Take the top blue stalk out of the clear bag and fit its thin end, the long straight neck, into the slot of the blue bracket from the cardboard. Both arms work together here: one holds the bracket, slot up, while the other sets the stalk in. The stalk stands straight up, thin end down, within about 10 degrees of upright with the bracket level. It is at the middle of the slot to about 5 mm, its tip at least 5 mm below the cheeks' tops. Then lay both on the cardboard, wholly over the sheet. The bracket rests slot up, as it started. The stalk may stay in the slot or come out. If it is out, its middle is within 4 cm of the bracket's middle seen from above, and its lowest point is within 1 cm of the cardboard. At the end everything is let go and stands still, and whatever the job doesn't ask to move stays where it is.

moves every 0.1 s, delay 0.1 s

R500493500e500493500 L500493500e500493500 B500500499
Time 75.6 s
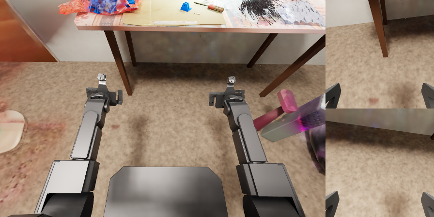C560 R573632347509554584599485499100e579607230 L435632350489554583599516502099e429607233

R502484501e501486500 L501485500e500486500
R503478501e501479500 L501478500e500479500
R502472501e501474500 L501473500e500474500
R503468500e501469500 L501469500e500470500
R502465500e501466500 L501465500e501466500
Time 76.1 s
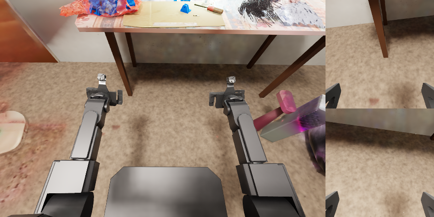C560 R573632347509554583599485499100e579608230 L435632350489555583599516502099e429607233

R502461501e501462500 L501462500e501462500
R501458502e500458500 L501458501e501458500
R501458501e500454500 L500457502e501454500
R502458501e500450499 L499457501e501450500
R503458501e499446499 L500457501e503447499
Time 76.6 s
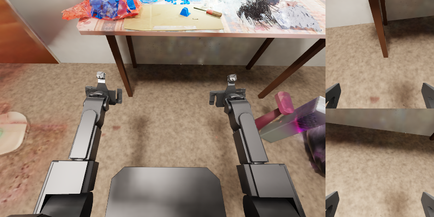C560 R572628347509555583599485499100e580607230 L435628349489556582599516502099e429607233

R503458501e498443499 L501457501e504443498
R502458501e497439498 L501458501e506440498
R502458501e496435498 L500457502e506436498
R503464502e495439498 L500464502e507439498
R503470503e493442498 L500469503e509443498
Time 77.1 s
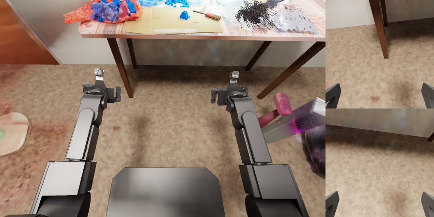C560 R573625347509555583599485499100e581607230 L435625349489556582599516502099e427606233

R503469502e493438498 L501468502e510439498
R504471502e493441498 L500471502e510442498
R503469502e493439498 L500469502e510440498
R503472502e493442498 L500472502e510443498
R503475502e493445498 L500474502e510446498
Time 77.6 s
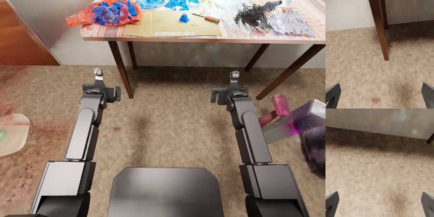C560 R573624347509555583599485499100e581607230 L435624349489555583599516502099e427606233

R503478501e493448498 L500478501e510449498
R504480501e493451498 L499481501e509452498
R503481500e493454498 L499483500e509455498
R503482500e494457498 L501484500e509458498
R503482500e494460498 L502483500e509461498
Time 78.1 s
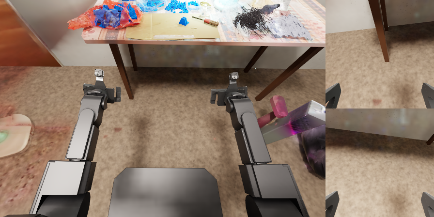C560 R573627347509554584599485500100e581607230 L435627350490554583599516502099e427606233

R502483500e494463498 L500484500e507463498
R502483500e494466498 L499483500e505466498
R500484500e494469499 L498484499e505468498
R499483500e495471499 L500484499e504471499
R499483500e497474499 L500483500e503474499
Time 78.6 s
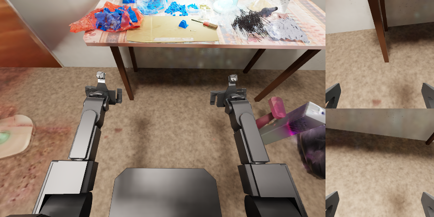C560 R573630347509554584599485499100e580607230 L435630350490554584599516502099e429607233

R500483500e498477500 L500483500e502477500
R500484500e498479500 L500483500e502479500
R500484500e499482500 L500485500e501482500
R500487500e499485500 L500487500e501485500
R500490500e499488500 L500490500e501488500
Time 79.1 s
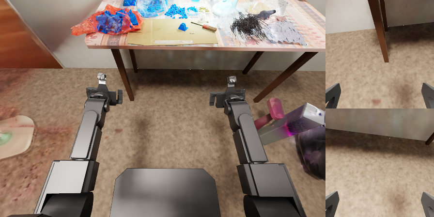C560 R573631347509554583599485499100e580608230 L435631350490554583599516502099e429607233

R500492501e499491500 L500493500e501491500
R500495501 L500496500
R499498500 L500498501
hold
hold
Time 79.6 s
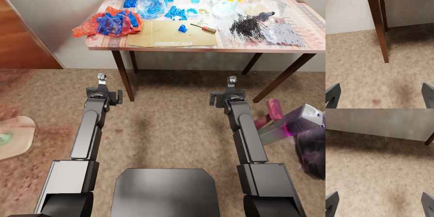C560 R574631347509554583599485499100e580607229 L435631350489554583599516502099e429607233

R497489495501498501460 L506489495499501499460
R495479488500495502460 L511477491497502499460
R495466481501493503460 L518459488498504498460
R499462476502492501480 L523452486498505497460
R501457475502492501500 L524449484498505497472
